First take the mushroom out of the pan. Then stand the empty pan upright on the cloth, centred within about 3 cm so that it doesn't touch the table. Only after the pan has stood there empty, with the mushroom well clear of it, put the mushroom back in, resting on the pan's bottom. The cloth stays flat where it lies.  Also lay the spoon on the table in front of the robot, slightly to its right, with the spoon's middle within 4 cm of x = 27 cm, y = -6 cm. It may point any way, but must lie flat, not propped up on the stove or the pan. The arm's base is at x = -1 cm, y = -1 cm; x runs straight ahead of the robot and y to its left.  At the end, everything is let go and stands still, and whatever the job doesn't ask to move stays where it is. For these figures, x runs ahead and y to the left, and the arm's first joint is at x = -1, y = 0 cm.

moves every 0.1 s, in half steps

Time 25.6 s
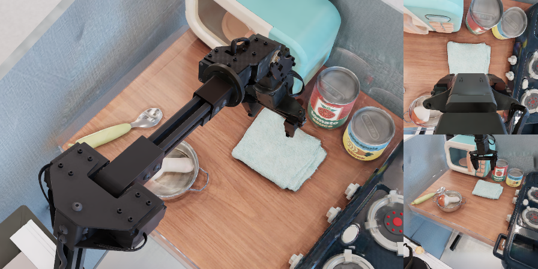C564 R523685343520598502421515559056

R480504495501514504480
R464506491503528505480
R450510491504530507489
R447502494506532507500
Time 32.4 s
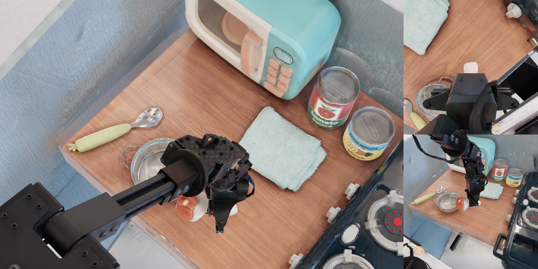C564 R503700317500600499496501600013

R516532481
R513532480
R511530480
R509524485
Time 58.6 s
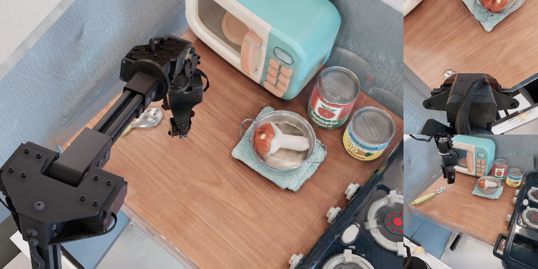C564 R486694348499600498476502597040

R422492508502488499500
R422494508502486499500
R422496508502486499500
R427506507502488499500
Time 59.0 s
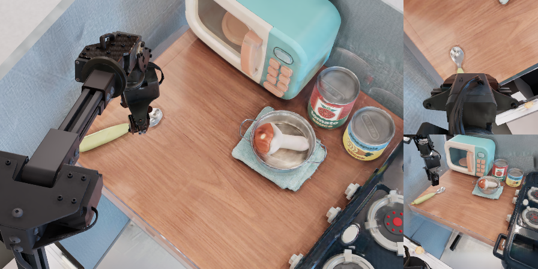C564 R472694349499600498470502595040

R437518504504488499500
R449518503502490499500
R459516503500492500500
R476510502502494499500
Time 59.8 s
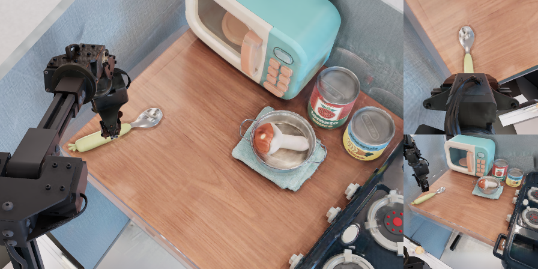C564 R462700350500600500464500593040

R494516500
R494516500500496500500
R494516500
R494514500
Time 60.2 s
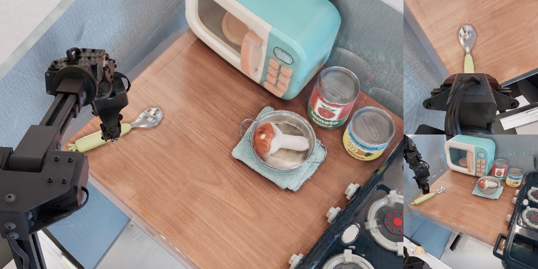C564 R462703350500600500463500593040

R495508497
R495504497
R496502499
R496502499
R496500501
R496502499
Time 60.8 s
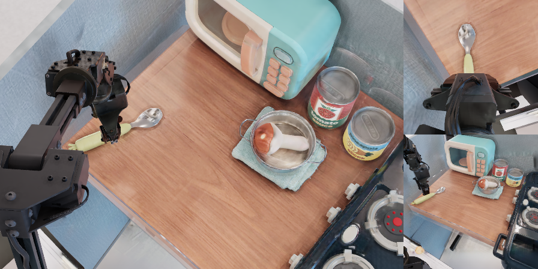C564 R462703350500600500463500593040

hold
hold
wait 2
R501514502
R502526499
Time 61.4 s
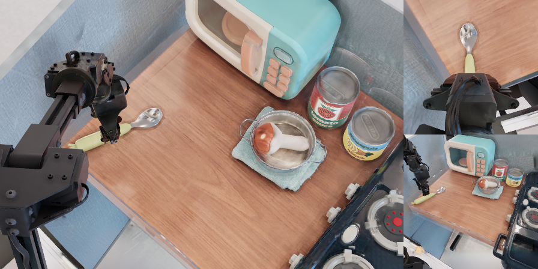C564 R462705350500600501462499592040

R501528498
R501522498
R501518498
R502514499
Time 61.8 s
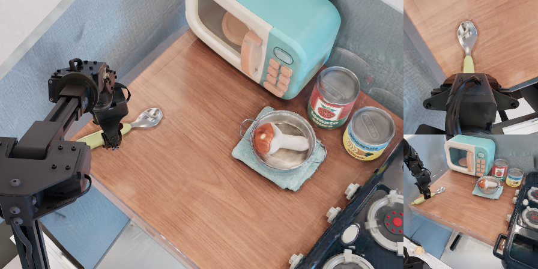C564 R462709350500600500462500592040

R502514499
R502516499
R502516499
R501512498
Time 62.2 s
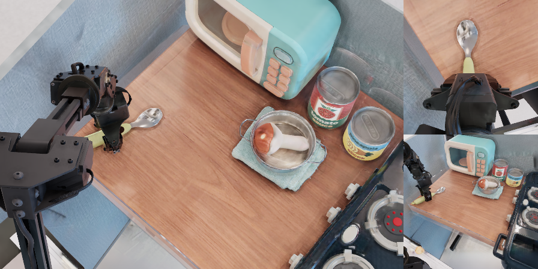C564 R462712350500600500462500592040

R501506498
hold
hold
hold
R502498501500502500460
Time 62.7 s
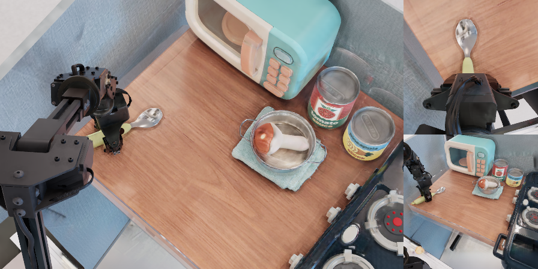C564 R461713350500600500461500592033

R502500499500502500460
R502500499500502500474
R500500500500502500482
R500500500500500500482
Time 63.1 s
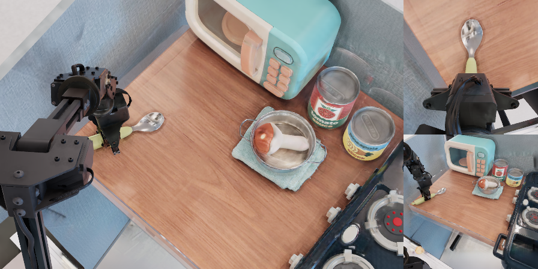C564 R461713350500600500461500592018

R500500500500500500482
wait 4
R504472499
R507446496
R526446481
R544452470504502499490
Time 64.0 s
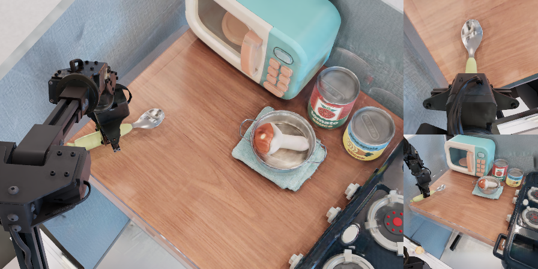C564 R463707347500600499460501592018

R556458462502508499490
R561474459502508499490
R563486456504506499490
R562492452502506499490
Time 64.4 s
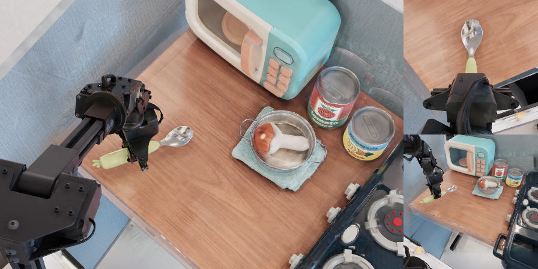C564 R474703338499600498462502593018

R542492472502506499490
R542492472502506499490
R552494461
R564494454504508499490
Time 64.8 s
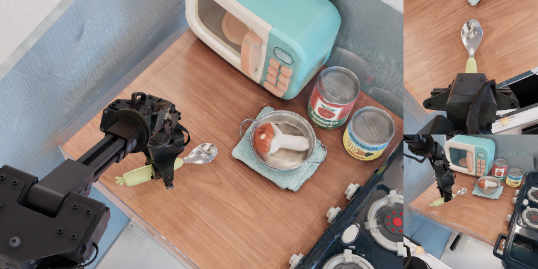C564 R483703331499600498463502593018

R544494470504508499490
R542492470502508499490
R550492464
R562494452502506499490
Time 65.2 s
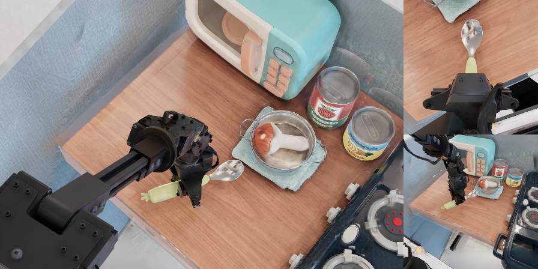C564 R493703324499600498465502593018

R543494468502508499490
R541494468501508498490
R550496462
R560496453504508499490
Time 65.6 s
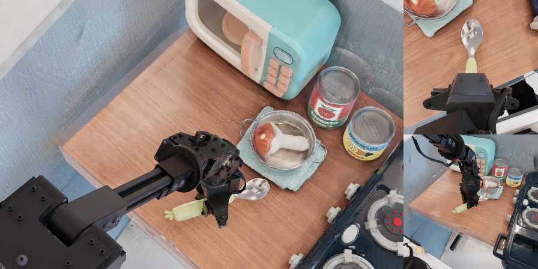C564 R501703317499600498466501594018

R543496468504508499490
R533510475502506499490
R530522480
R528524480500506500490
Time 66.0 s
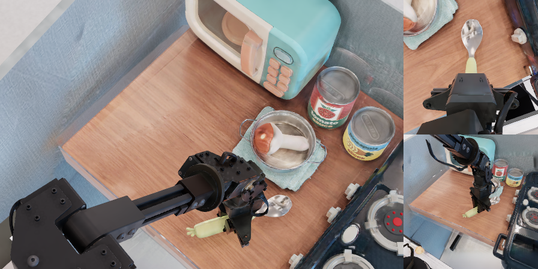C564 R508705312500600500468500595018

R522522482500506500490
R517514487
R511514493
R507514496
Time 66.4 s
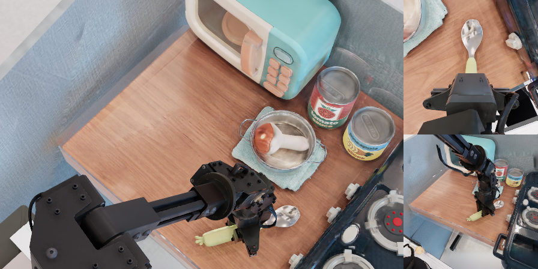C564 R511709311500600500470500595018

R504514499
R503514497
R503514497
R501514498
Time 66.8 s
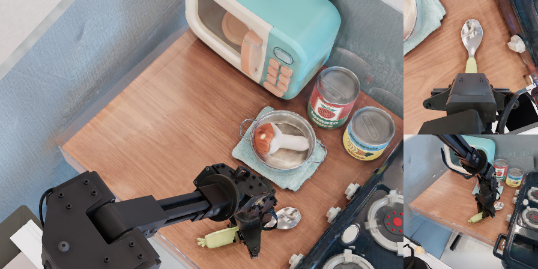C564 R511711311501600500470500595018

R501510498
R501504498
hold
hold
hold
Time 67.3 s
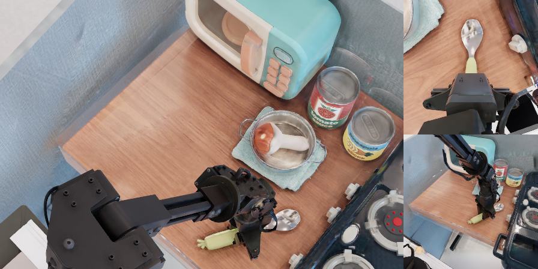C564 R511712310501600500470500595018

hold
hold
hold
R500500500500502500522
R500500500500502500522
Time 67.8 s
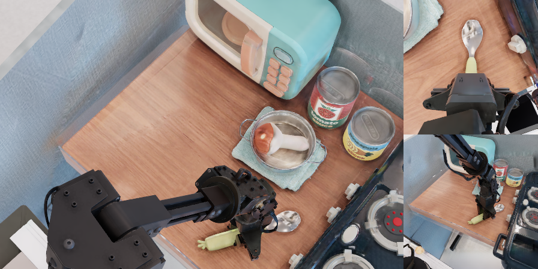C564 R512712310501600500470500595029

R500500500500500500517
hold
hold
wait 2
R502472501
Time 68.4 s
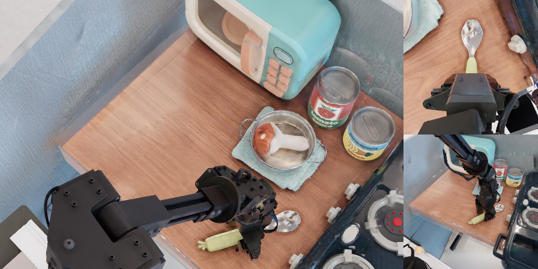C564 R511712310500600499470501595038

R503446503
R487418522
R473400540
R452406554503496495500
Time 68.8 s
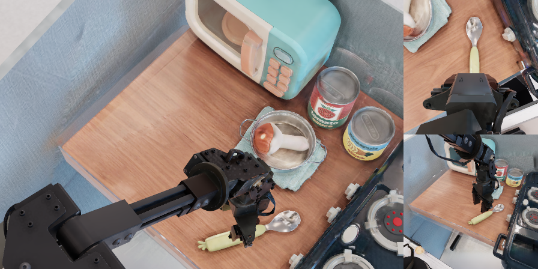C564 R507698313498600498473501596038

R436414565503494495500
R437430558503492497500
R445438552503492497500
R468462529501494498500
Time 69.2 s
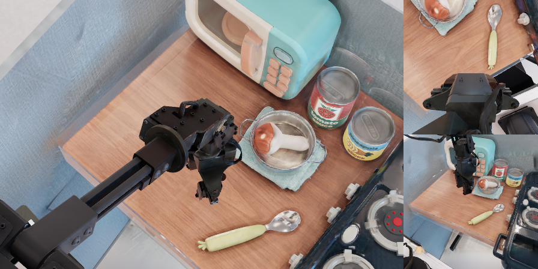C564 R497686322499600498472501596038

R488482516503494497500
R495492505
R497494503
R497494503
R497494505
R499494502
